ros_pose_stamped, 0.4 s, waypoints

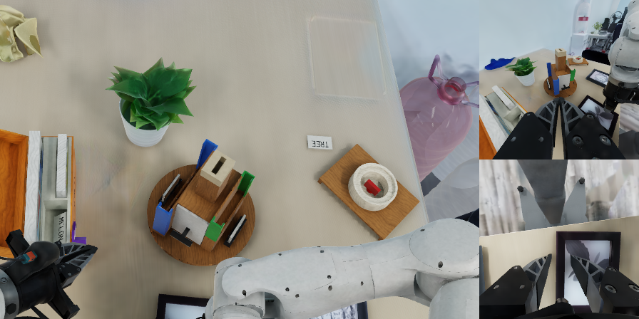R 212 6 22, -16 3 -99, 14 99 0, 34. L 334 218 230, 50 -71 -50, -82 -58 0, 0. Camera 11 193 1170, 45 -21 -87, -9 -98 19
right_pose: {position: {x: 0.2122, y: 0.0056, z: 0.0216}, orientation: {x: -0.070, y: -0.994, z: -0.007, w: 0.083}}
right_gripper: {position: 0.0336}
left_pose: {position: {x: 0.3336, y: 0.2179, z: 0.2303}, orientation: {x: 0.769, y: -0.399, z: 0.443, w: 0.230}}
left_gripper: {position: 0.0000}

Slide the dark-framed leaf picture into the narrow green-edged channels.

right_pose: {position: {x: 0.2116, y: 0.0056, z: 0.0215}, orientation: {x: -0.069, y: -0.994, z: -0.007, w: 0.086}}
right_gripper: {position: 0.0000}
left_pose: {position: {x: 0.3334, y: 0.2183, z: 0.2302}, orientation: {x: 0.769, y: -0.400, z: 0.443, w: 0.229}}
